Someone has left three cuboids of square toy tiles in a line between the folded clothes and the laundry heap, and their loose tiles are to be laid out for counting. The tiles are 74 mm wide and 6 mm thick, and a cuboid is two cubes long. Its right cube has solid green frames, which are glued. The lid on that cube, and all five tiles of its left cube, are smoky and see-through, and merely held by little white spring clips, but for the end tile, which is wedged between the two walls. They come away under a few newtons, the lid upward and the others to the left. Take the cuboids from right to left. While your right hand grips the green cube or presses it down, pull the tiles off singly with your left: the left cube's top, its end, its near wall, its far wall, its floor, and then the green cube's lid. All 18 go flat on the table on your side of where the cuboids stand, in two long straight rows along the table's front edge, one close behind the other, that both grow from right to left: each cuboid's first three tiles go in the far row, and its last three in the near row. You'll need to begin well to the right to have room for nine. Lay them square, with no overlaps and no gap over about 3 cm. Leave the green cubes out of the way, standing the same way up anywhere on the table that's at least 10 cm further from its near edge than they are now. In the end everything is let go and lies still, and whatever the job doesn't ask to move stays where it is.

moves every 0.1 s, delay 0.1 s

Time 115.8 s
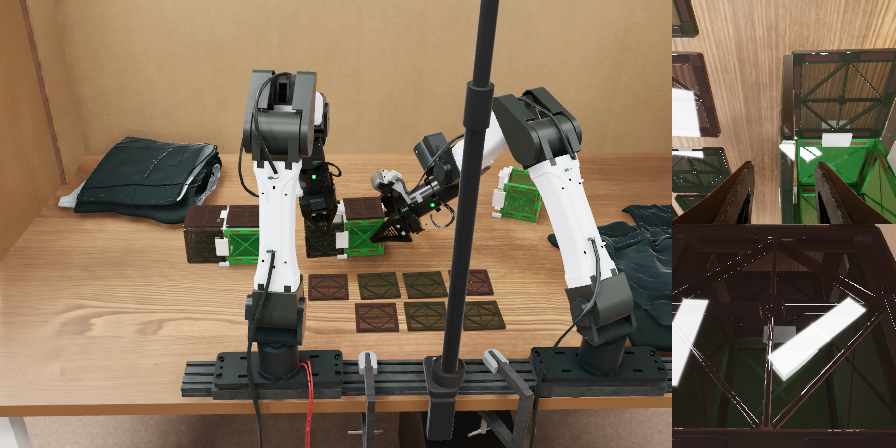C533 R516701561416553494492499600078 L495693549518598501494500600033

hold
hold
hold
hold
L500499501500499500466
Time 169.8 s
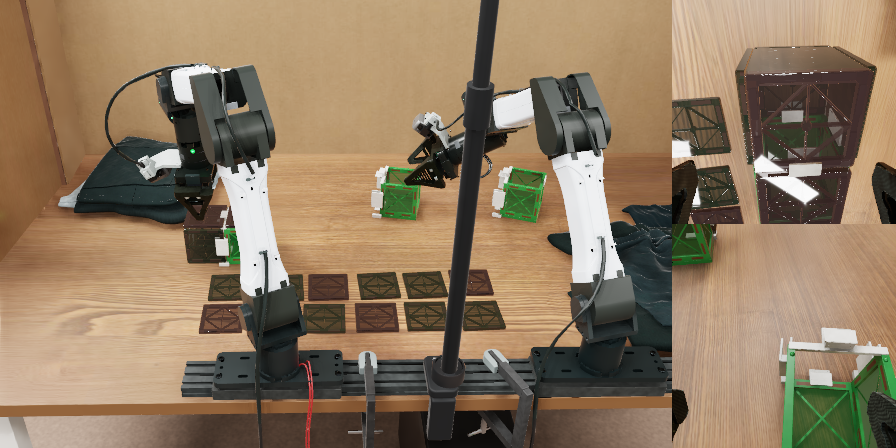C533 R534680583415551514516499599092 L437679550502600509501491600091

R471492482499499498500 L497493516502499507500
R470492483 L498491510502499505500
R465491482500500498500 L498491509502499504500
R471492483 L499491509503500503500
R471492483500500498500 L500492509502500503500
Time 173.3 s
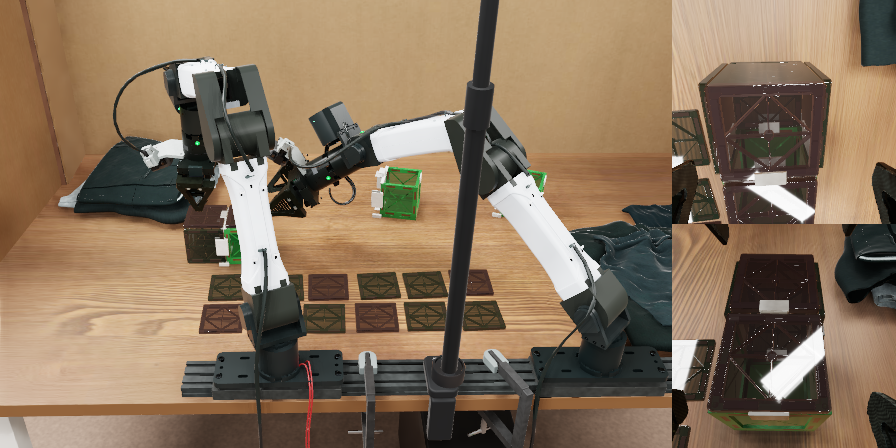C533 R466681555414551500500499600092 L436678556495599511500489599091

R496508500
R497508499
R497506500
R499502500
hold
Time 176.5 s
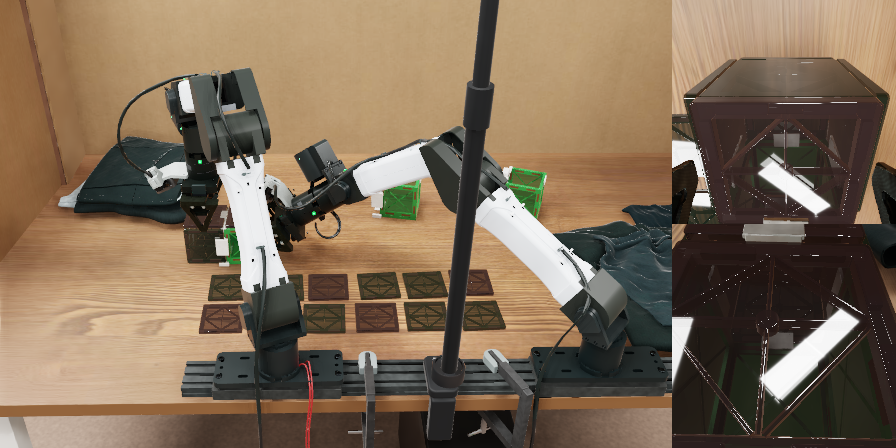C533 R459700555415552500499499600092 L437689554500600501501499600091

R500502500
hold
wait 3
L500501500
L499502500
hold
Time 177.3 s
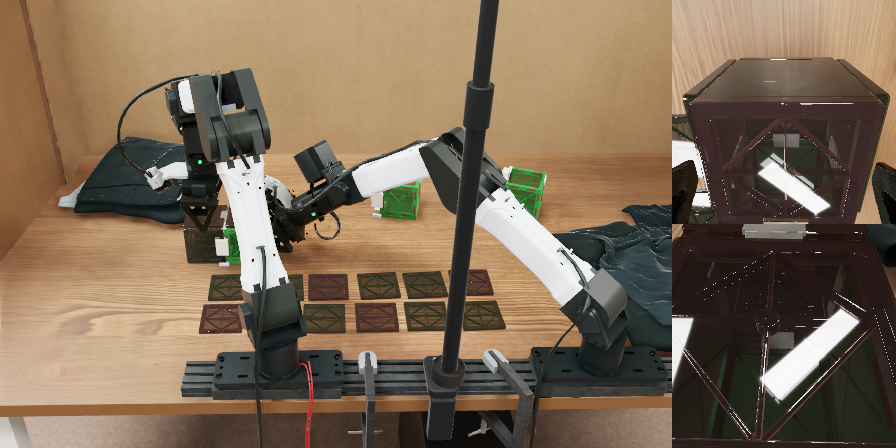C533 R459700554415552500499499600092 L437689554500600501501499600091

hold
hold
hold
hold
L500501500
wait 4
R500500500500501500477 L500501500500500500477
R500500500500501500477 L500501500500500500477
R500501500500501500489 L500501499500500500483
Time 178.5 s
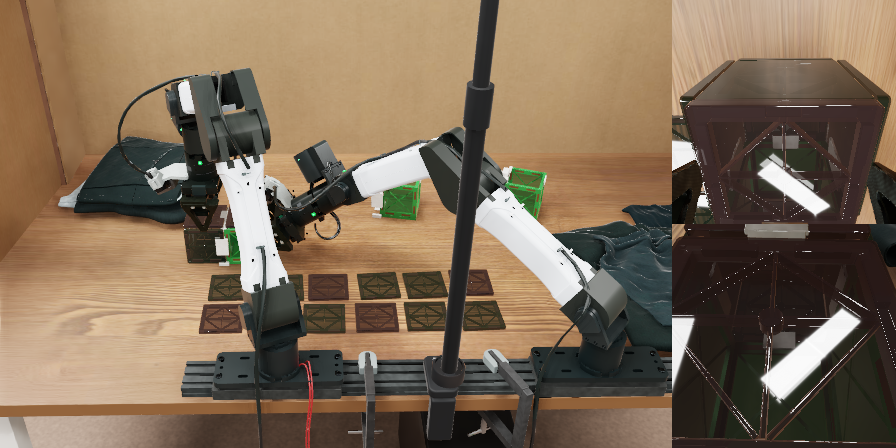C533 R459700554415552499499499600080 L437689554500600501500499600086

R501500500500501500492 L500500499500500500483
R501500500500501500492 L500500499500500500483
R501500500500501500492
hold
hold
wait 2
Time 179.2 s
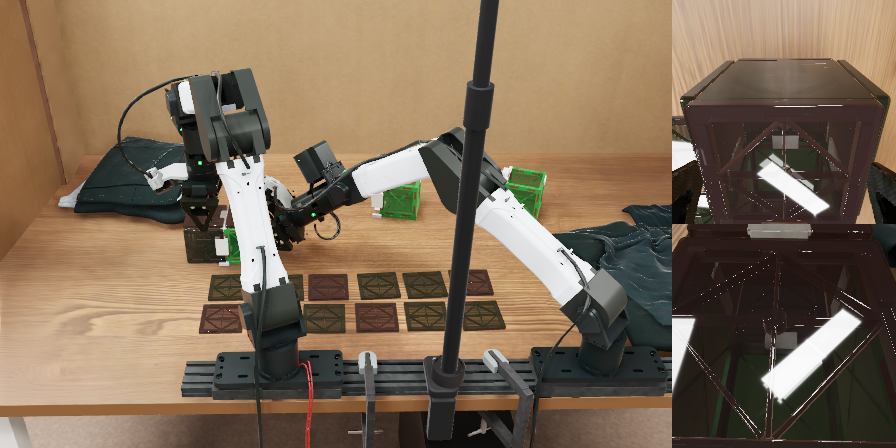C533 R459700554414552499499500600078 L437689554500600501500499600085

L500501499499500500514
L500501499499500500507
L500500499500500500505
hold
hold
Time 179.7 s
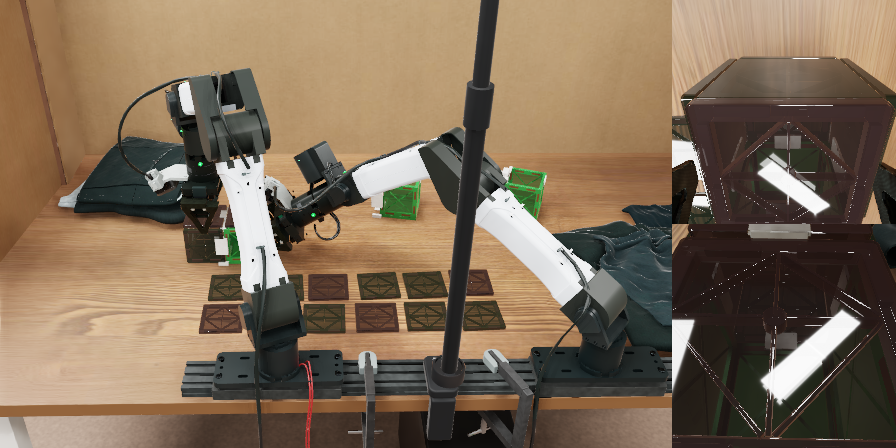C533 R459700554414551499499500600078 L438690554500600501500499600091

L500498501
L500497500
L499495501
L499495501
L499495502
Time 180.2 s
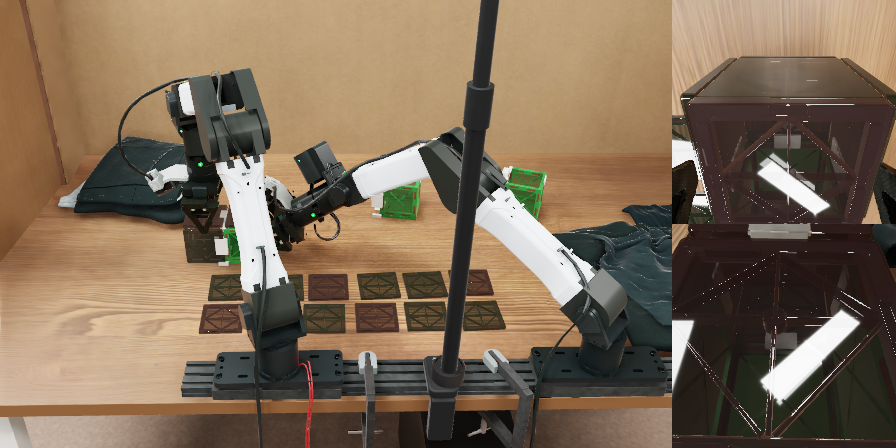C533 R459700554414552500500500600078 L438690554500600501500499600091

L499495502
L499495502
L499495502
L499495502
L499495502
L499495502
L498495502
L498496502
L498497502
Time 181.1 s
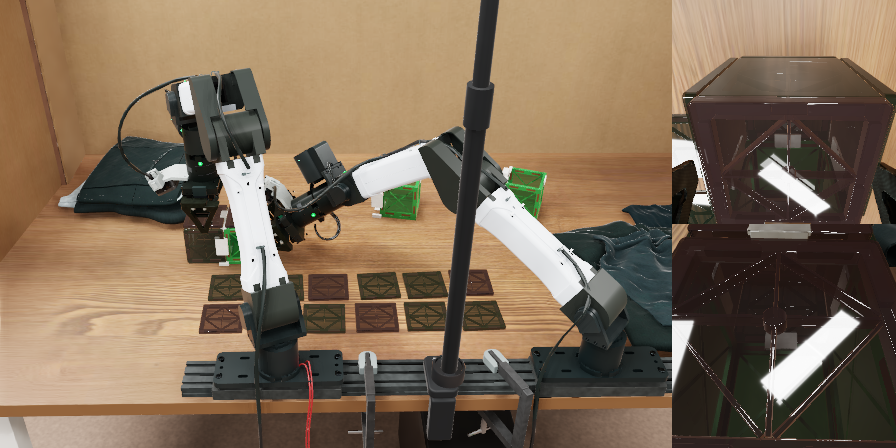C533 R459700554415552500499500600078 L438690554500600500500500600091

L498498502
L499498502
L499498501
L499498501
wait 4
L500499500500500500477
L500499500500500500477
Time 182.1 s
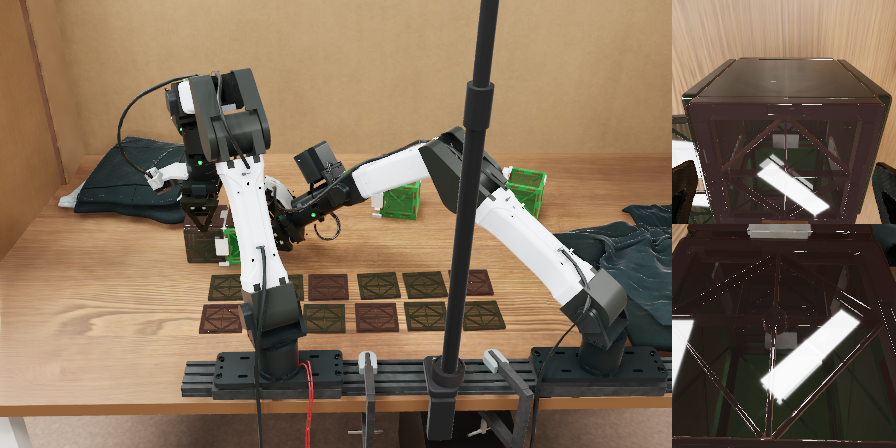C533 R459700554415552500499500600078 L437689554500600501500499600088

L500499500500500500483
L500499500500500500484
L500499500500500500484
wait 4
L500499501500500500514
L500499501500500500507
L499499501500500500505
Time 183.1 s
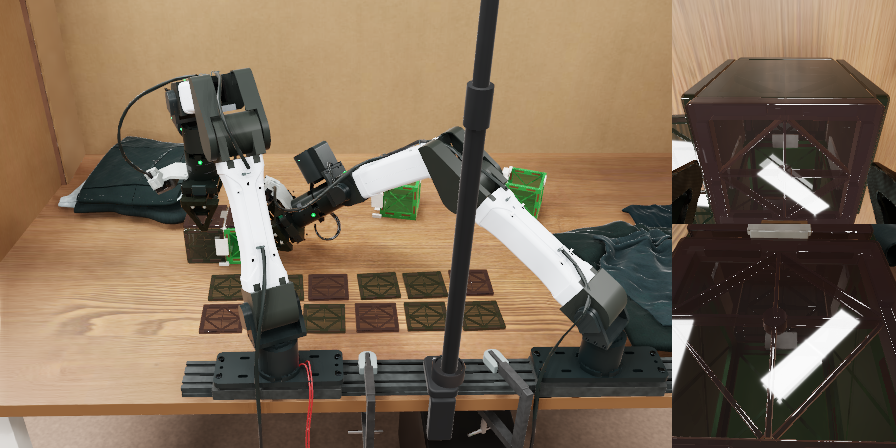C533 R459700554415552500499500600078 L437689554500600501500499600088

L500503498
L501504498
L501504498
L501502498
L501500497
L501500498
hold
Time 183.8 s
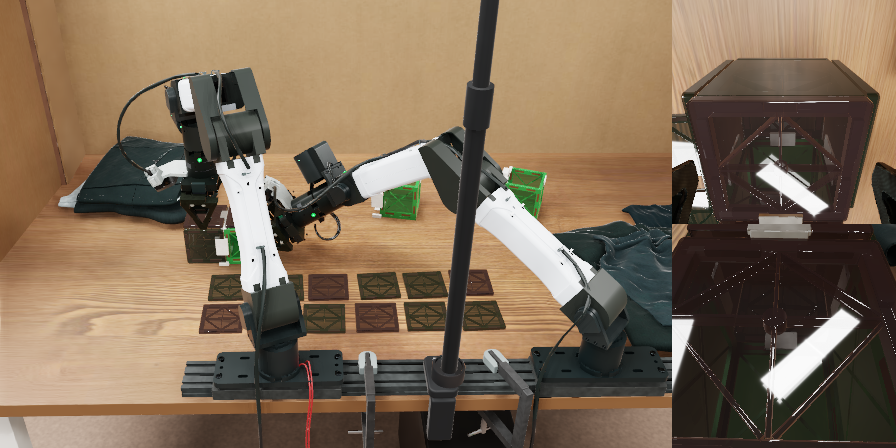C533 R459700554415552500499500600078 L437688554500600501500499600090

hold
hold
L500501500
L500502500
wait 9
L500501499
L500501499
L500501499
hold
hold
hold
hold
hold
hold
hold
hold
L501502499
hold
L501502499
hold
hold
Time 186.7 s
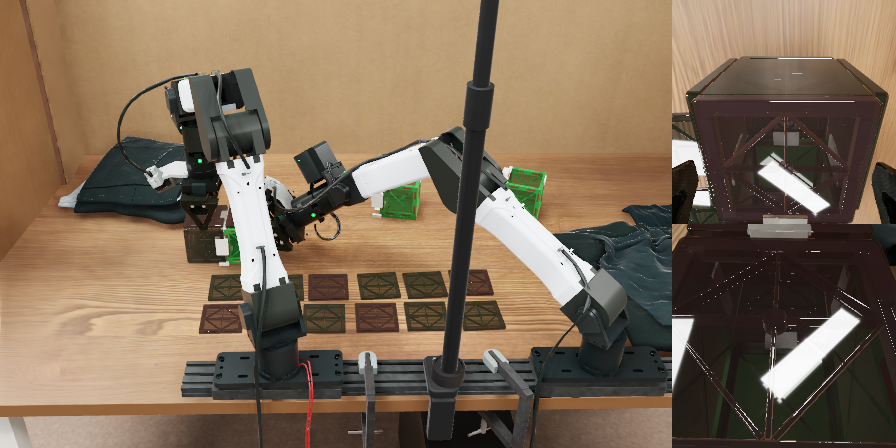C533 R459700554415552500499500600078 L438688554500600501500499600090

hold
L500500500500500500477
L500500500500500500478
L500500500500500500489
L500501500500500500495
L500501500500500500495
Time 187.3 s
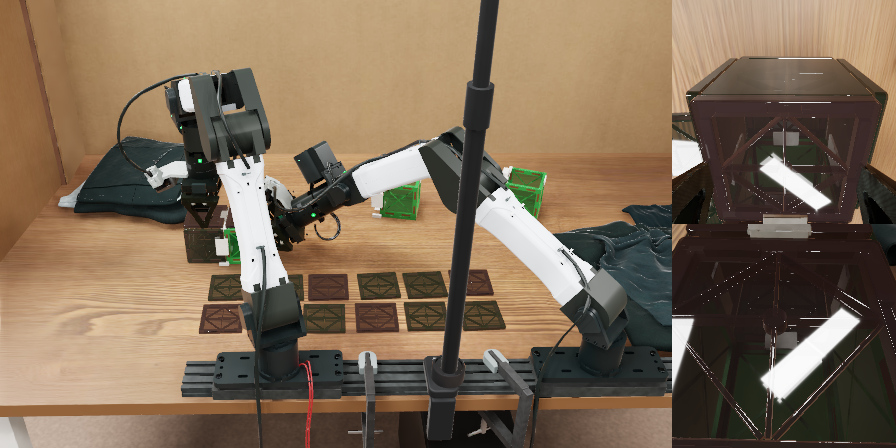C533 R459700554415552500499500600078 L438688554500600501500499600074

L500500500500500500495
L500501500500500500505
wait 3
L494500500
L488499500
L484499501
L478498502
L476486505502499502500
L475473506503499504500
L476457504504499506500
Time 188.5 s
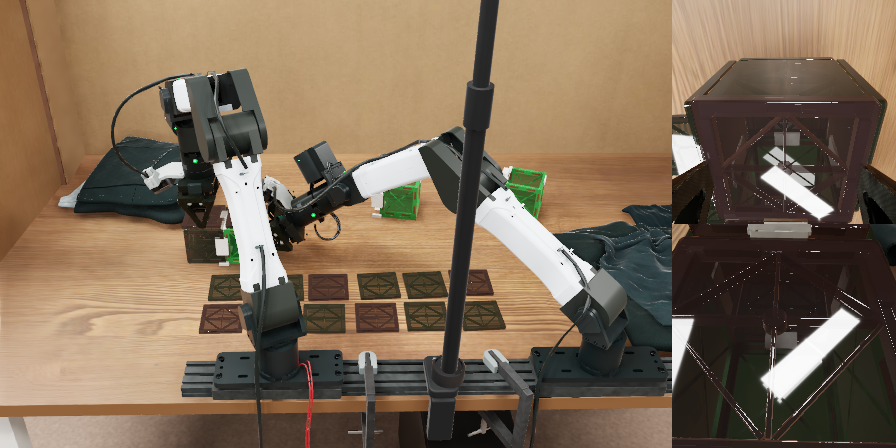C533 R459700554415552500499500600078 L436688554503600500502500600074

L482444501505499506500
L489454486504499504500
L491464474503498503500
L492468463502498502500
L495476467
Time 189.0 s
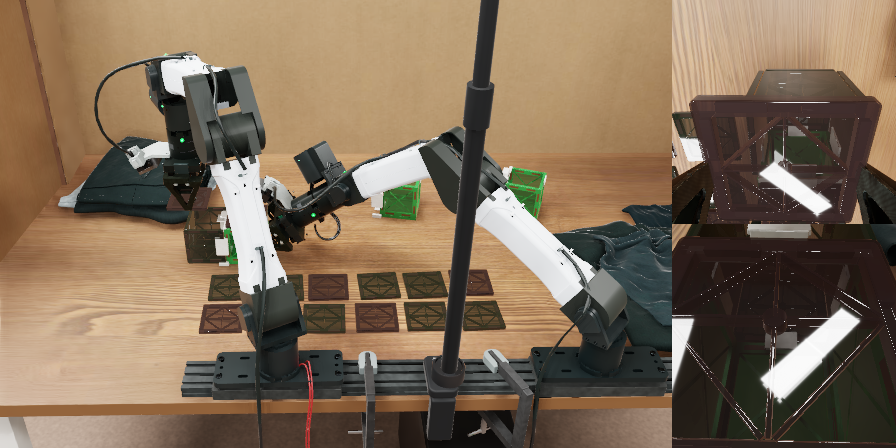C533 R459700554415552500499500600078 L432676550501600500500500600074

L496491469
L497504467500500501500
L496511462
L495505472
L494510479
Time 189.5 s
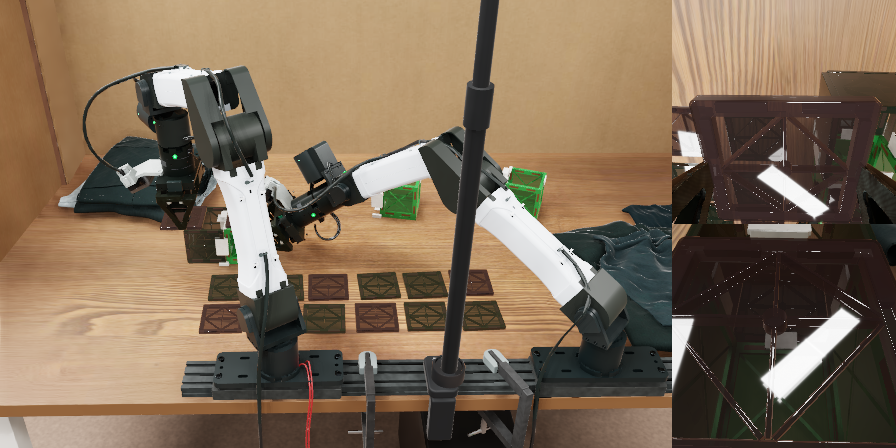C533 R459700554415552500499500600078 L431678534503600497499503600074

L494518485503500502500
L495527481
L495519485
L495519491502500502500
L493521497504500503500
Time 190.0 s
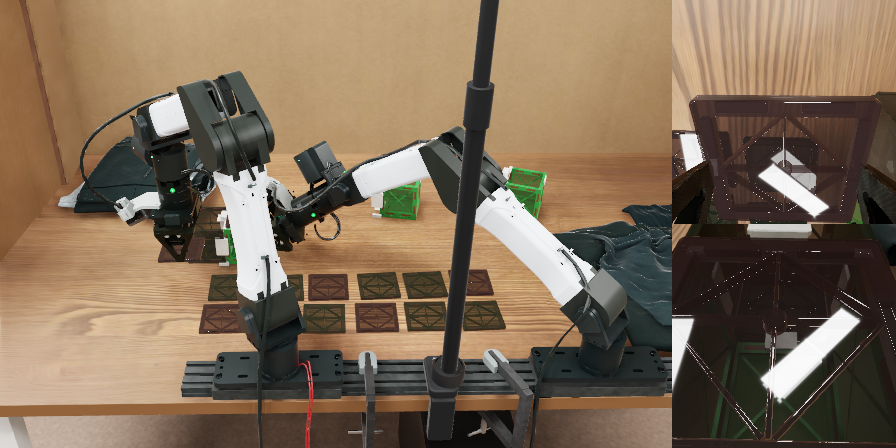C533 R459700554415552500499500600078 L430690527503600497498503600074

L495524495503500503500
L495522494
L496513496
L495511498
L495512499
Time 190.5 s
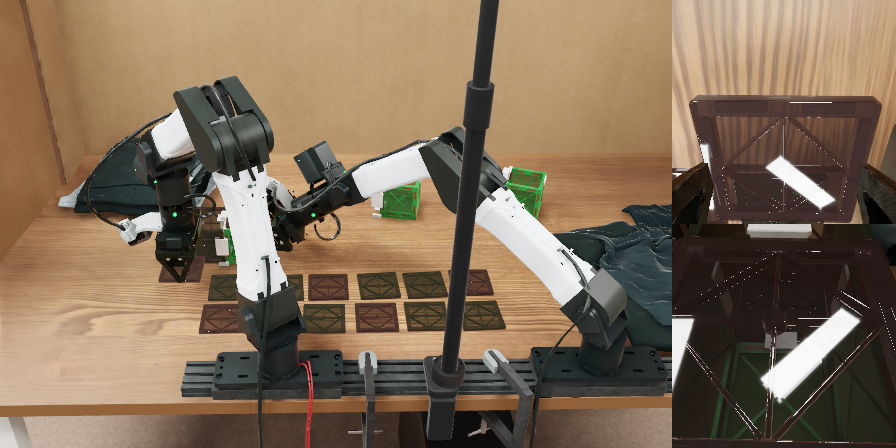C533 R459700554415552500499500600078 L430699526500600501499499600074

L496514498
L497513497
L496511497
L496510498
L496510498
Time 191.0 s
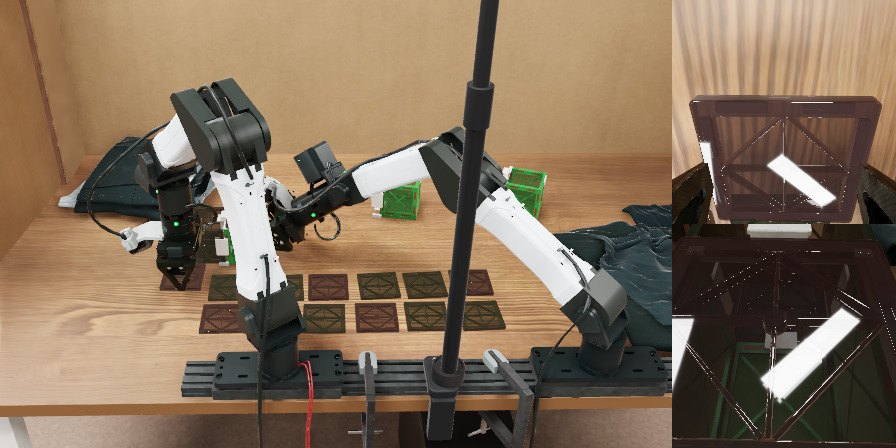C533 R459700554415552500499500600078 L430704526499600501499499600074

L496510498
L496508498
L496505498
L496502498
L496501499
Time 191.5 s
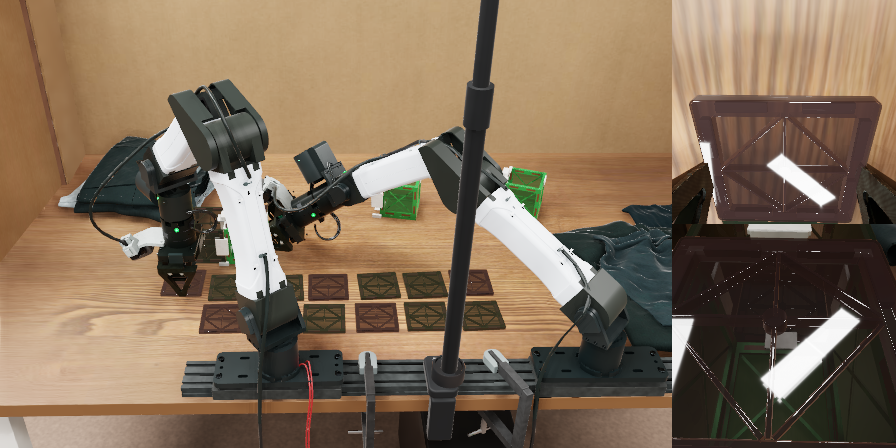C533 R459700554415552500499500600078 L430707526500600501499499600074

L496501499
L496501499
L497500500
L498499501
L499499502
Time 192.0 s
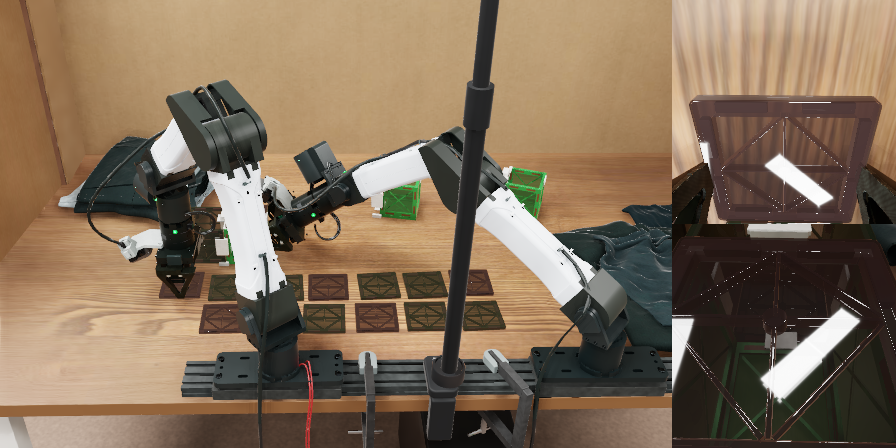C533 R459700554415552500499500600078 L429708525500600500498500600074

L499499502
L499499502
L499499502
L499499502
L499499502
L499499502
L499499502
L499499502501500500514
L499499502501500500513
L499499502501500500507
hold
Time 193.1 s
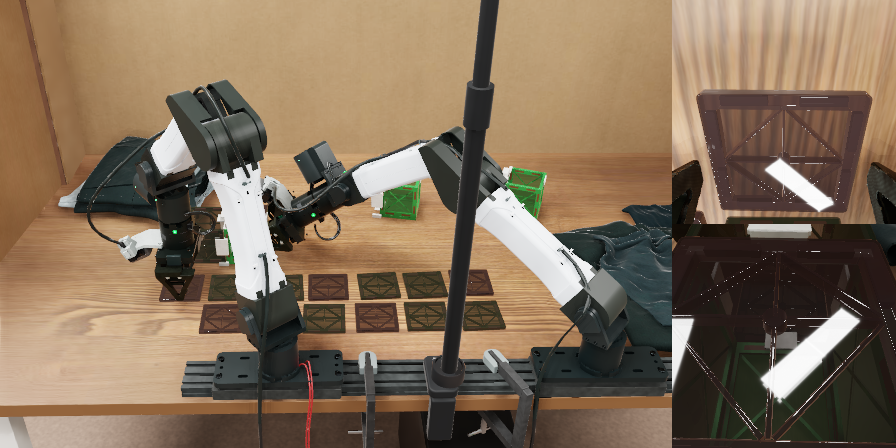C533 R459700554415552500499500600078 L429708525500600500498500600086

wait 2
L499492501502500502500
L497483501503500503500
L494474505505501505500
L490464510507503507500
L492463510505509505500
L497466508502514503500
L502473505499521502500
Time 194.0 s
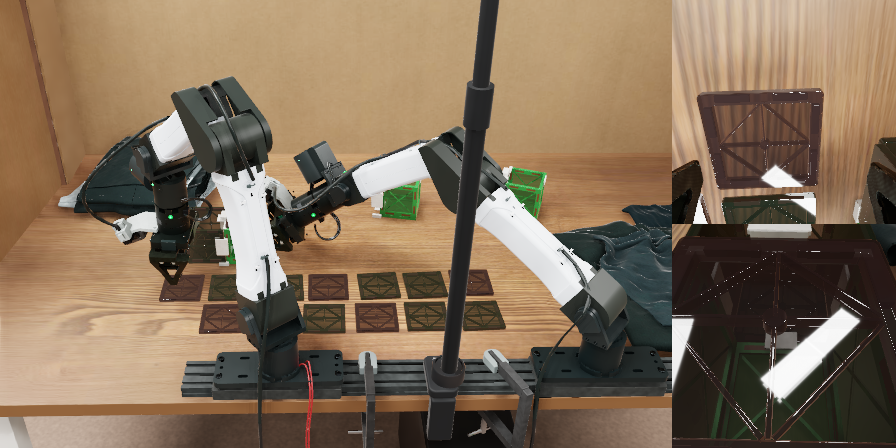C533 R459700554415552500499500600078 L426700528496600505501495600086

L504476506499525501500
L504476509499528502460
L504476513500530502460
L505478516500531502470
L506480517499532501488
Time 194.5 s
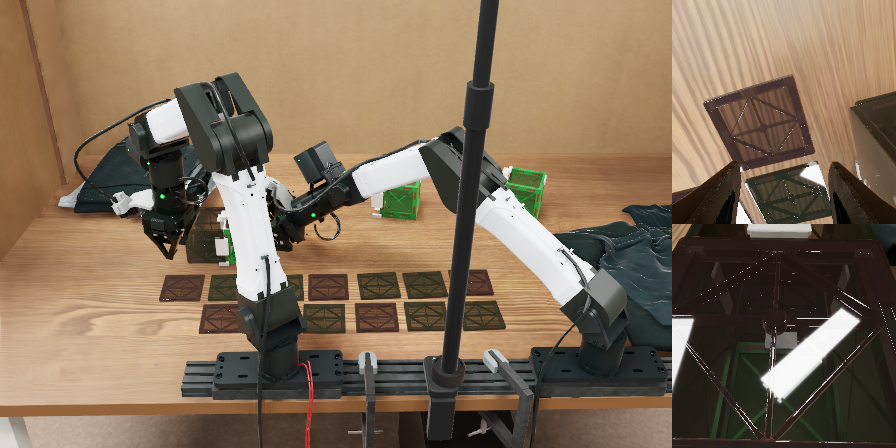C533 R459700554415552500499500600078 L426691531497600504531497595044

L507483518498532500494
L507486519498532500500
L507488520498532500500
L507488520498532500500
L507489521499532500500
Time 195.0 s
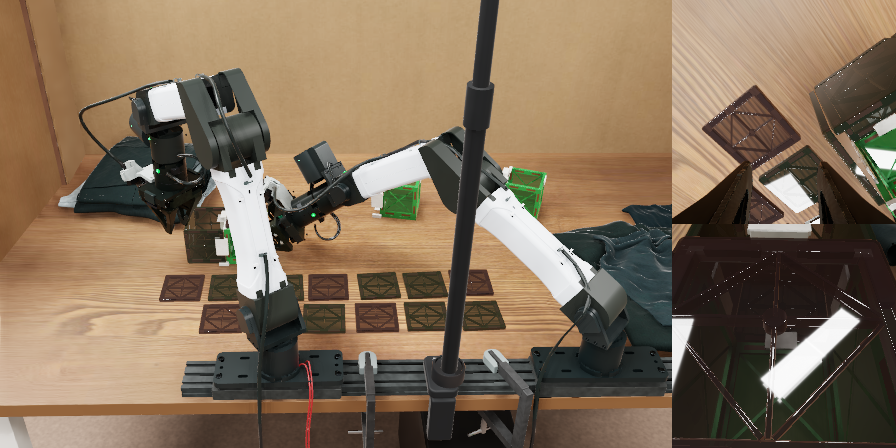C533 R459700554415552500499500600078 L426684538497600504564499577035

L507489521499532500500
L508491522498532500500
L508492523498532500500
L508495523498531499500
L508497523498531499500
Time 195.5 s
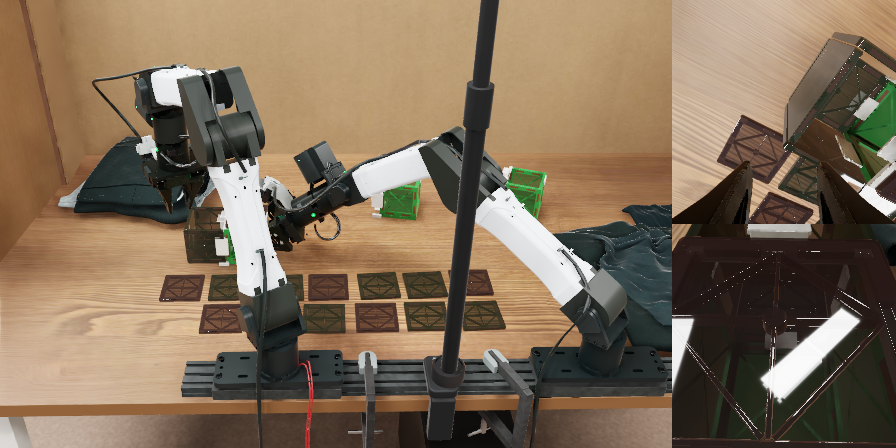C533 R459700554415552500499500600078 L426679547498600503588500548035

L508502521498531499500
L510507519497532499500
L510516512497530499500
L509523507497528499500
L508525503498520499500
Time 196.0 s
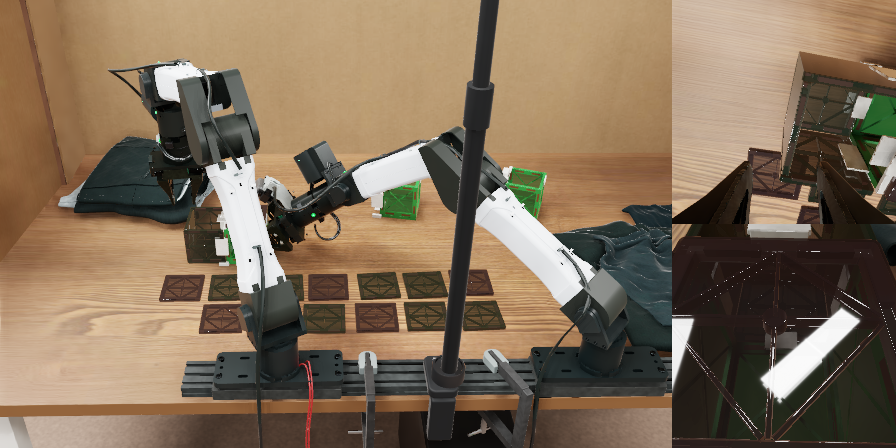C533 R459700554415552500499500600078 L427681554499600501599501517035

L510528498496513498500
L511527495496508497500
L511523496496505498500
L510519496496503498500
L510518496497503498500
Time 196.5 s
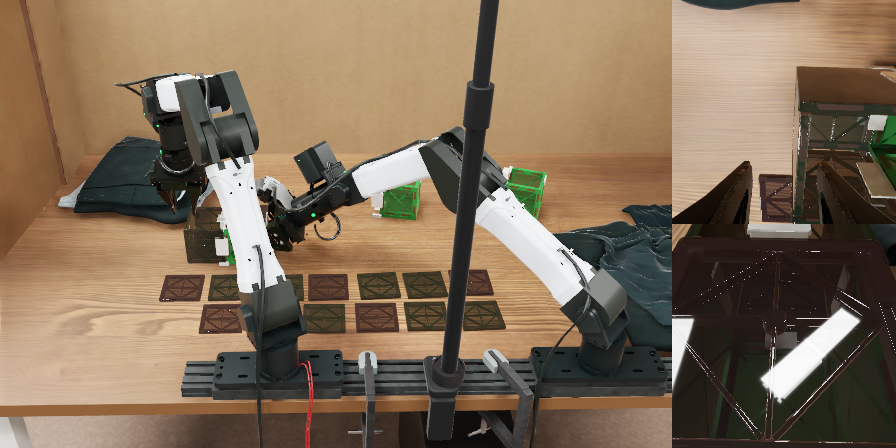C533 R459700554415552500499500600078 L426688556498600503600502502035

L510518496497502498500
L511518495496502497500
L511517495496502498500
L511516495497502498500
L511513495497502498500
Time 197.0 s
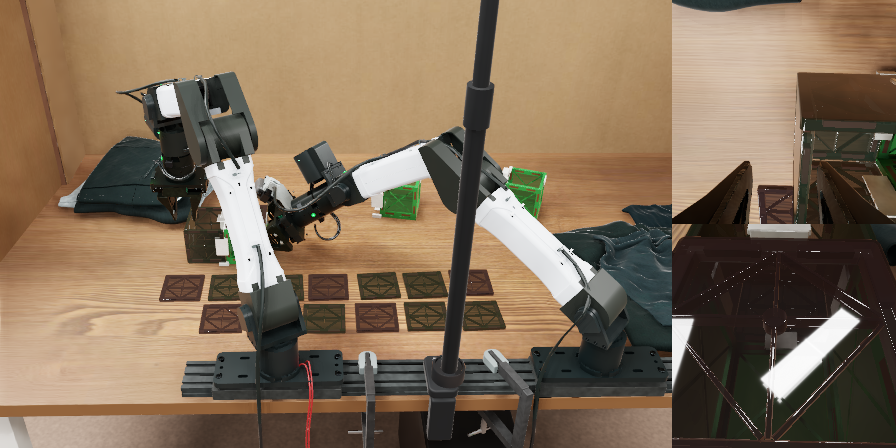C533 R459700554415552500499500600078 L426691556498600503600502501035

L511510495497502498500
L510508496497502498500
L510508495497502498500
L510508496497502498500
L509506496497501498500
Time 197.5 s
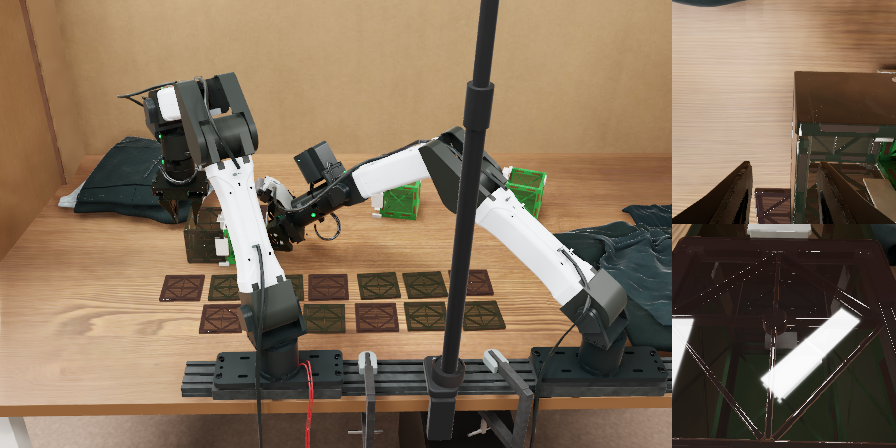C533 R459700554415552500499500600078 L426693556498600502600502501035

L505503498
L503503498
L501502498
L501501498
hold
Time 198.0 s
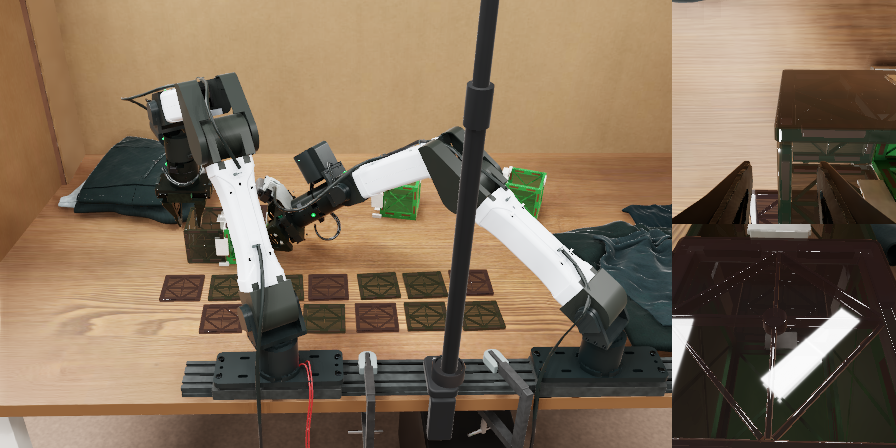C533 R459700554415552500499500600078 L428694555499600501600501499035

hold
L501500500500500500464
L501500500500500500464
L501500500500500500488
L501500500500500500495
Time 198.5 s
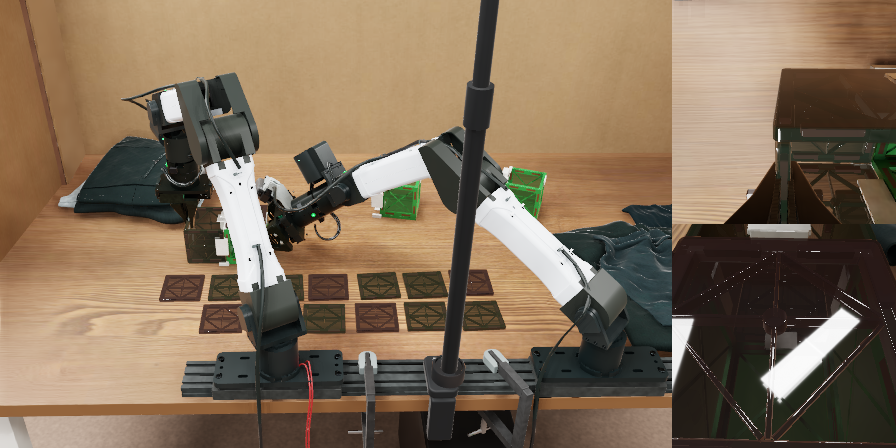C533 R459700554415552500499500600078 L428694555499600500600501499006

L501500500500500500495
L501500500500500500495
L497500500
L493500500
L489499501
L486499501
L484485504502500501494
L480470506504500502494
L478469503505497501494
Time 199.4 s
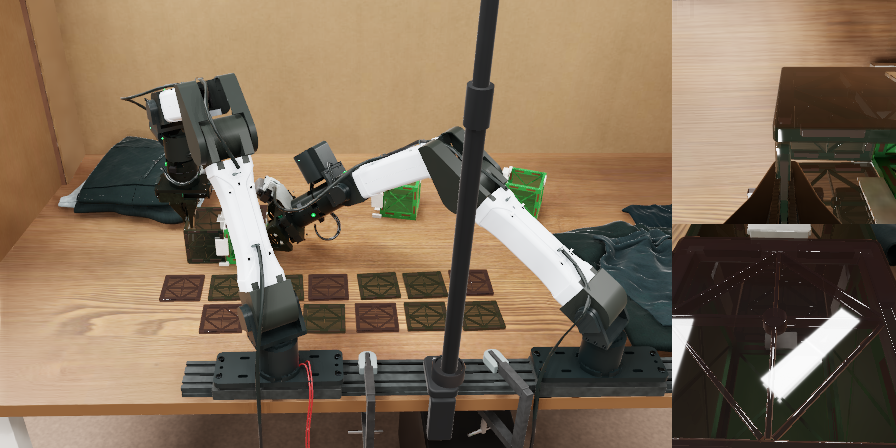C533 R459700554415552500499500600078 L428694555501600498600499498006

L478474500506494500494
L478481493507488497494
L478481491510484494494
L479480489513480492494
L482480487515477491494
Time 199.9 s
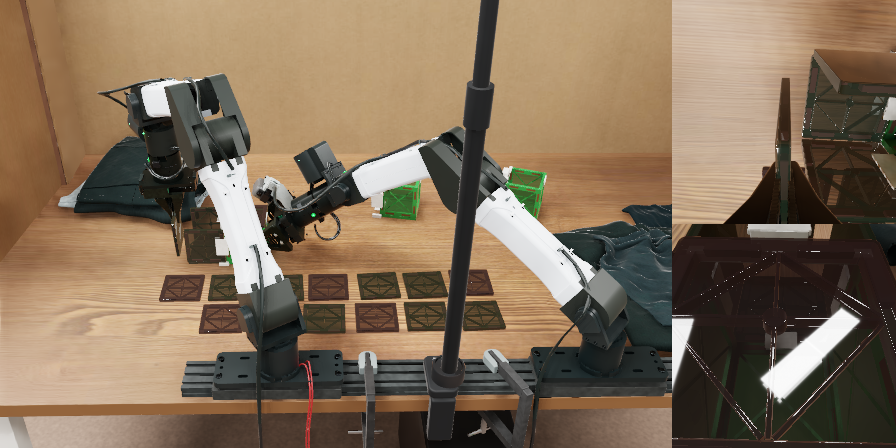C533 R459700554415552500499500600078 L422690552505600500599495509006

L486479486516477491494
L487478488517476492494
L488478488517476491494
L489480488516476491494
L489481487516476491494
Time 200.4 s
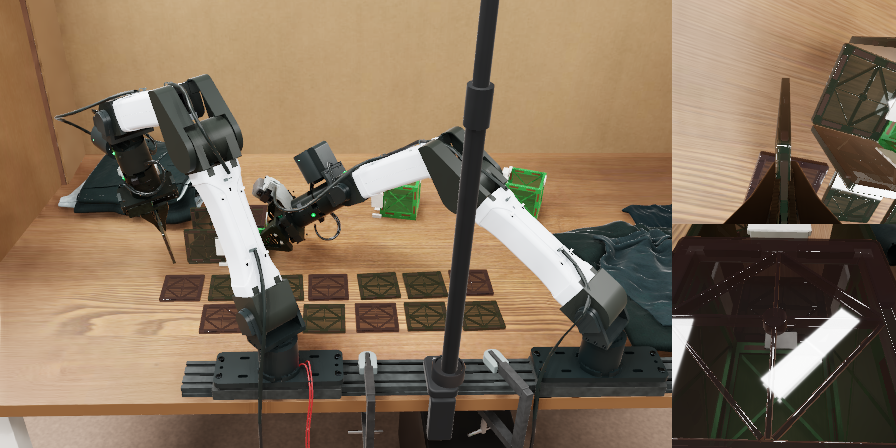C533 R459700554415552500499500600078 L417689544515598515591480535006

L490482487516476491494
L490482487517476491494
L489483487517476491494
L490484487516476491494
L490484487516477491494
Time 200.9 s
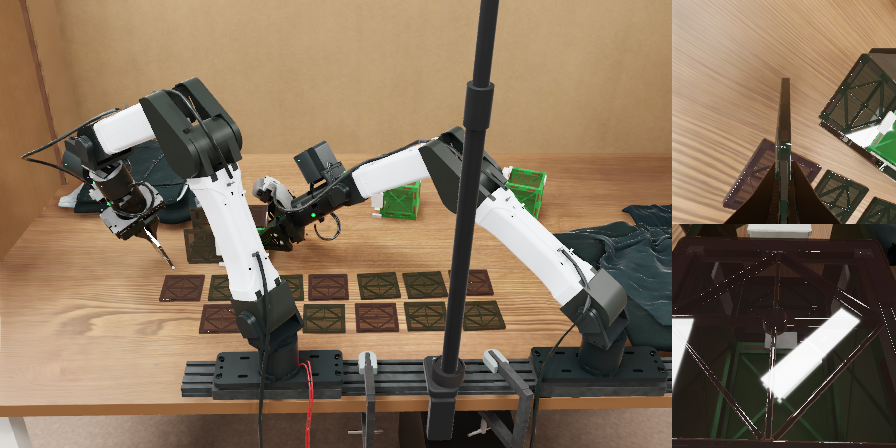C533 R459700554415552500499500600078 L414690536520592534574463557006

L490484488516477491494
L489485487517477491494
L490486487516476491494
L490487487516476491494
L490487488516476491494
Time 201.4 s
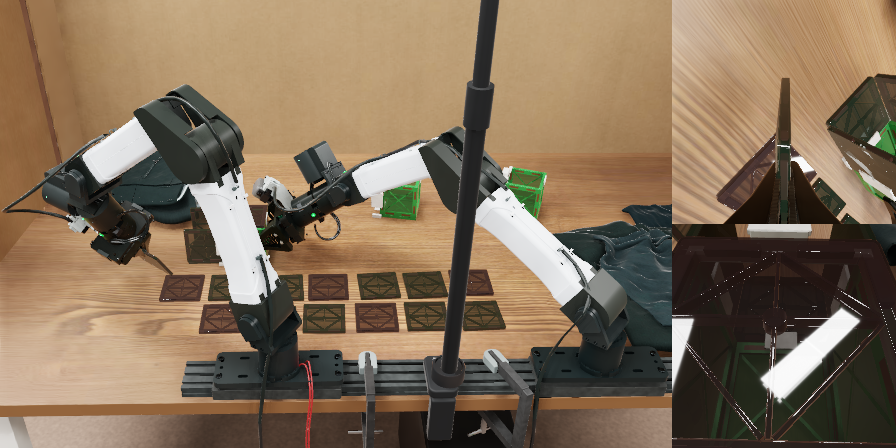C533 R459700554415552500499500600078 L411693529518584551549447569006

L489487489517476491494
L489489489517476491494
L490490490517477490494
L490493492517477490494
L490494495516478490494
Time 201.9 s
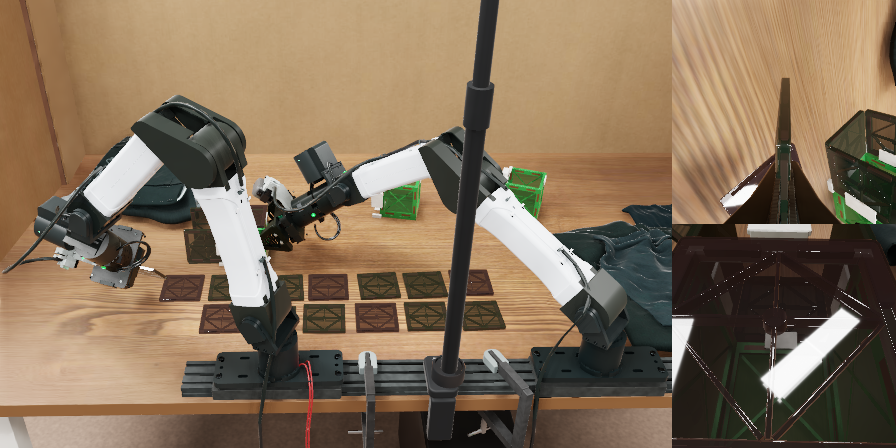C533 R459700554415552500499500600078 L408697523508573568521432570006

L493492497512483492494
L495494497508488494494
L494493499507492497494
L493494499507494499494
L493495499506495499494
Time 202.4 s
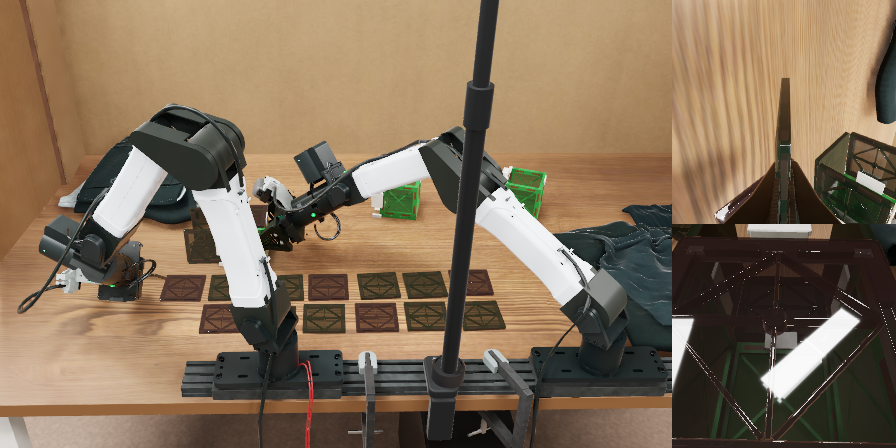C533 R459700554415552500499500600078 L408700523502566575503425566006

L493497498505496499494
L493500498505496499494
L494501498505496499494
L495500497503497499494
L495499496502497499494
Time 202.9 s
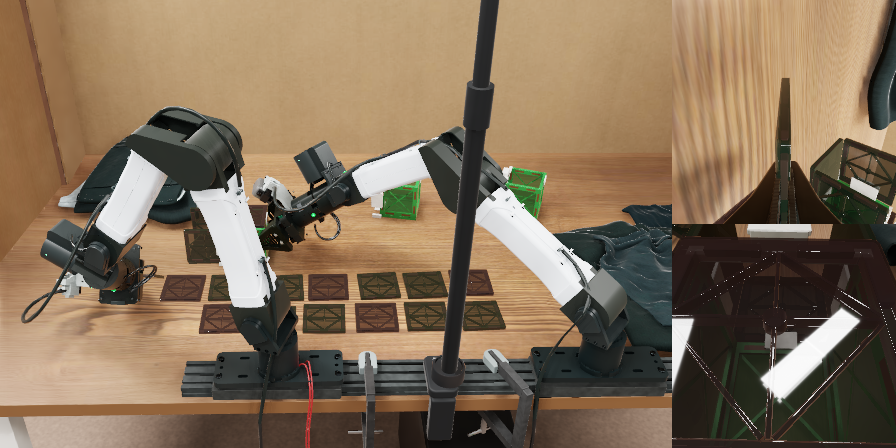C533 R459700554415552500499500600078 L407701523500563578501422563006

L495499496
L495499496
L495499496
L495499496
L496499498
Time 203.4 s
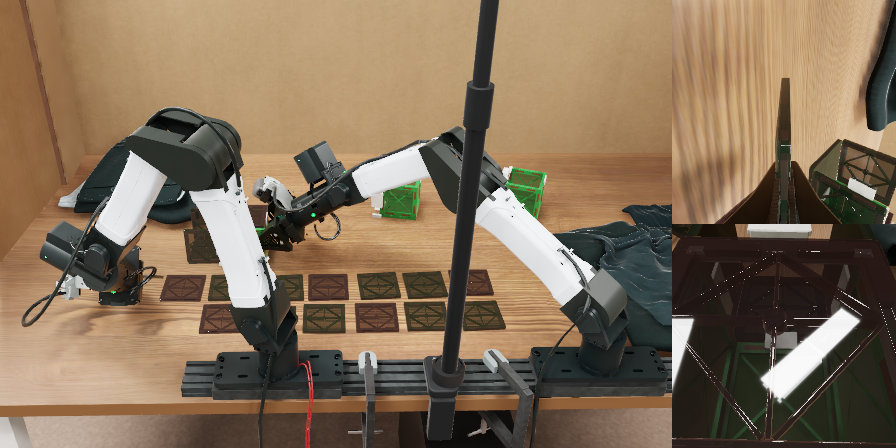C533 R459700554415552500499500600078 L407701523499562578500422562006

L497499499
hold
hold
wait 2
L499499500500500501529
L499499500500500501529
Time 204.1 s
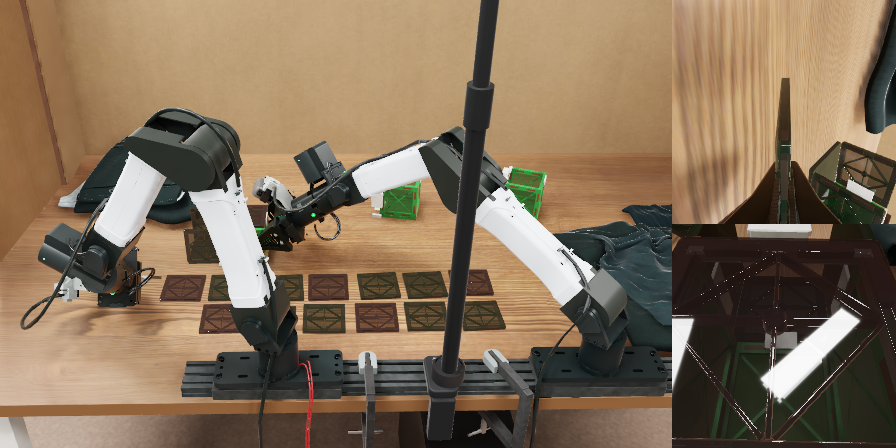C533 R459700554415552500499500600078 L406701522499562579499421562006

L500509495499500499519
L502519490
L500517482500500500500
L499508478500500502500
L495485487502503507500
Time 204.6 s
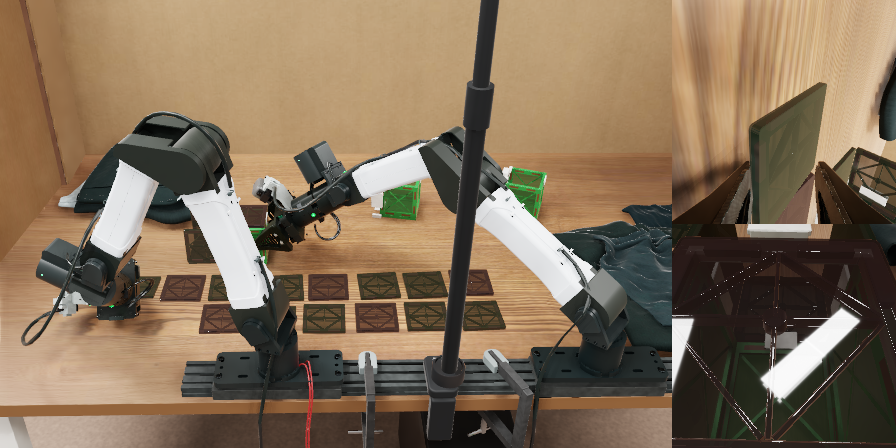C533 R459700554415552500499500600078 L405705518497563578494422562034

L494469497503505511500
L503454516500509513500
L510441531498512514500
L515452533490509510500
L517469527483503505500
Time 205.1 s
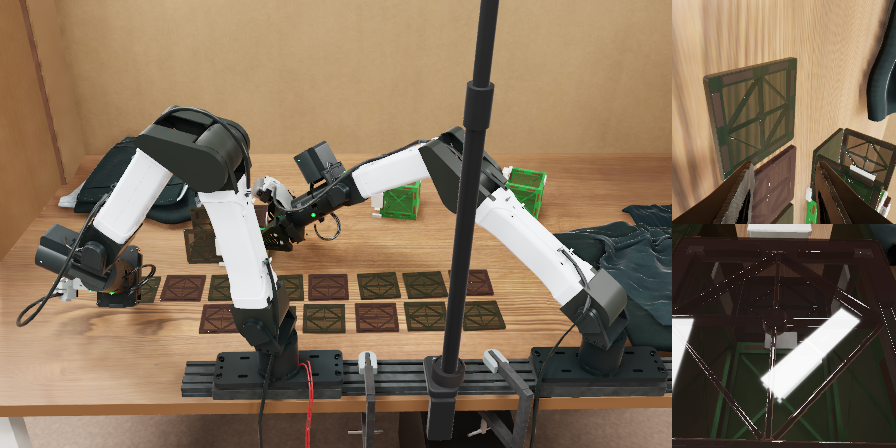C533 R459700554415552500499500600078 L409696519500564577502423564034

L518480522477498502500
L518481524474496502500
L515477528475496505500
L513475529476495507500
L506479520482495507500
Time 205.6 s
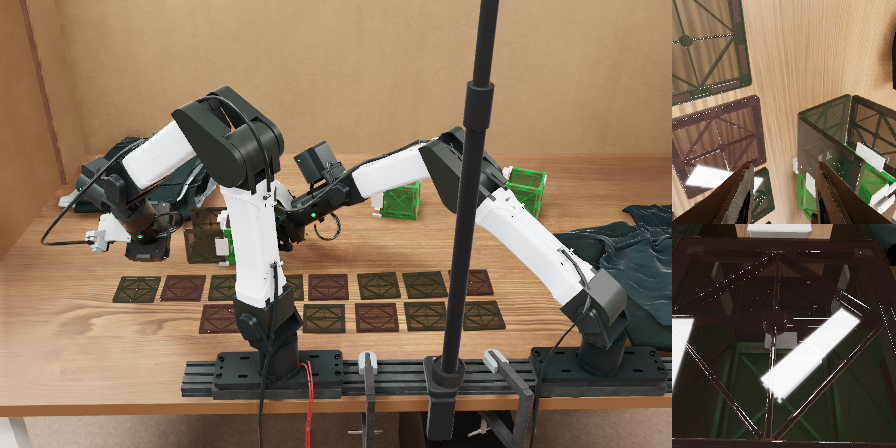C533 R459700554415552500499500600078 L422690530507585553505447585034

L507480521482495507500
L513483523479495505500
L511487522484497505500
L511489522483496506500
L515489520479495505500
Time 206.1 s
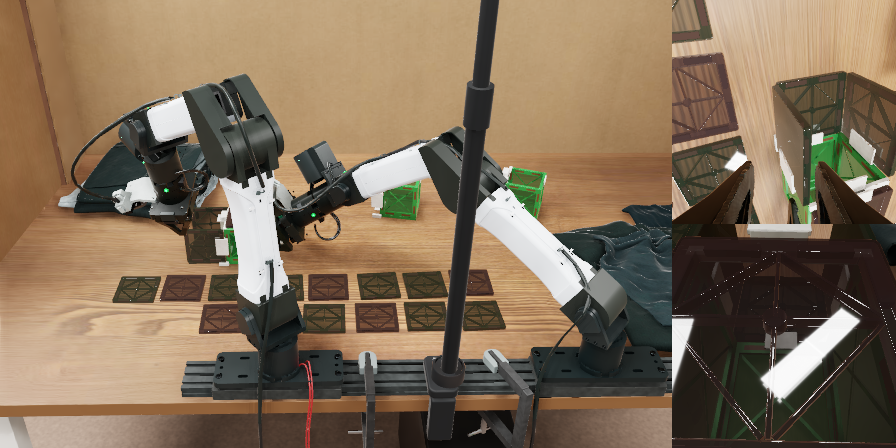C533 R459700554415552500499500600078 L429684539505595532506468594034

L517498521477495505500
L514506518480495506500
L506507509486495506500
L500508505492496506500
L496507503497498505500
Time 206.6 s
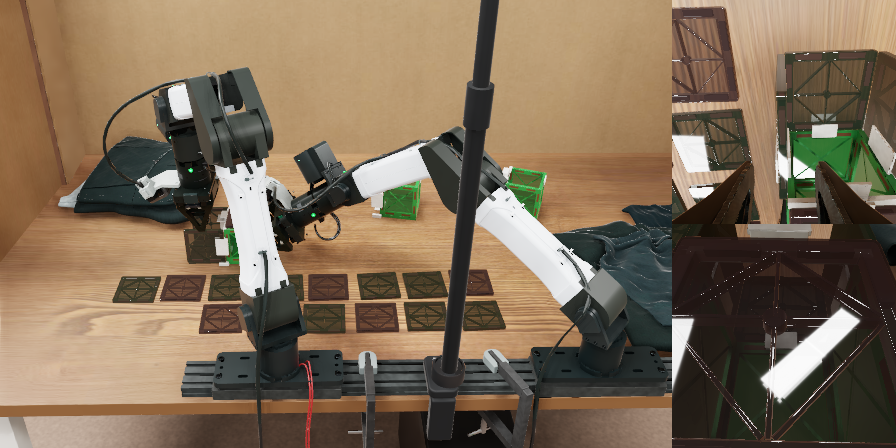C533 R459700554415552500499500600078 L437687544505600503502497600034

L497509503499499504500
L500510502499500503500
L502511498497500502500
L503511497497501502500
L503511498497501502500
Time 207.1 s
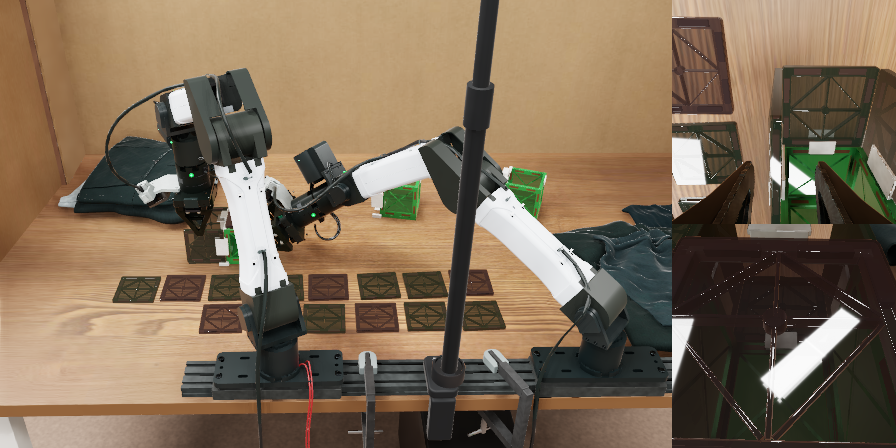C533 R459700554415552500499500600078 L436691545502600503500497600034

L503511498497501502500
L503511498497501502500
L503508498498502502500
L503505498498502502500
L504503498498502502500
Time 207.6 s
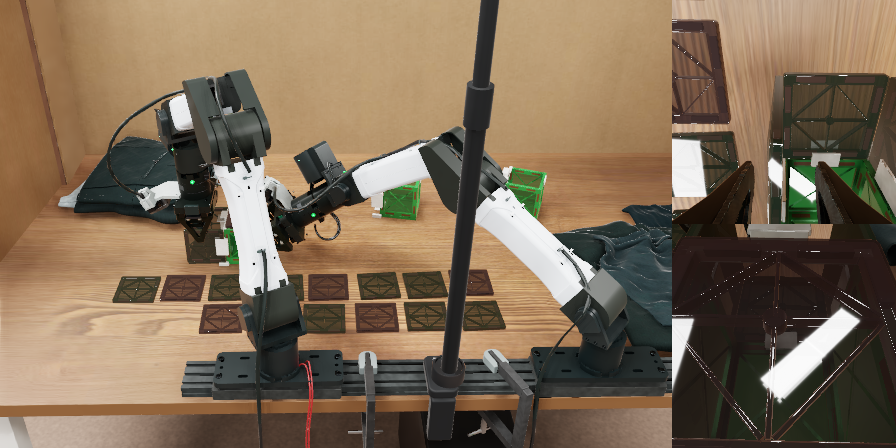C533 R459700554415552500499500600078 L436694545502600502499498600034

L503502498498502502500
L503501499498502502500
L503501499498502502500
L503501499
L502501499
